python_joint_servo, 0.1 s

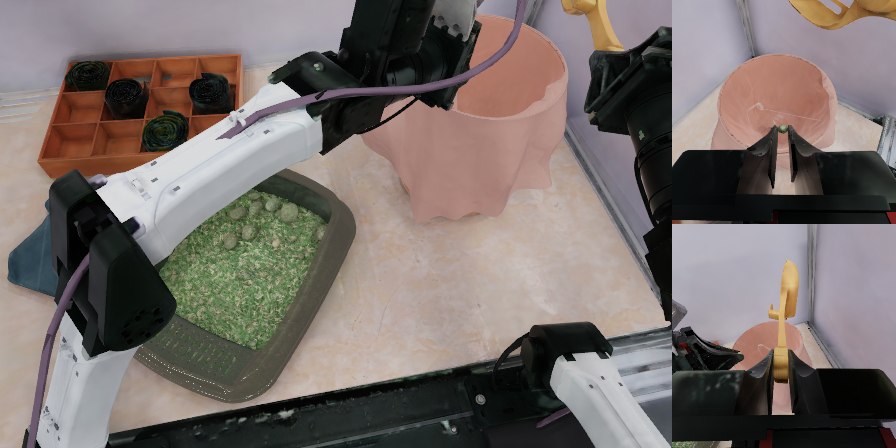R joints -7 28 50 -16 6 8, 236 -349 384, 97 -22 9, -20 -96 -18, 16. L joints -59 126 126 -15 -1 -1, 344 -243 297, 52 -81 -26, -84 -54 2, 11. Camera -113 4 716, 52 -10 -85, -19 -98 0
right.servo_j([-0.115, 0.481, 0.874, -0.284, 0.106, 0.144])
right.gripper.move(0.016)
left.servo_j([-1.030, 2.194, 2.193, -0.262, -0.016, -0.025])
left.gripper.move(0.011)

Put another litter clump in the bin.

right.gripper.move(0.000)
left.servo_j([-1.018, 2.329, 2.374, -0.359, 0.001, -0.009])
left.gripper.move(0.000)
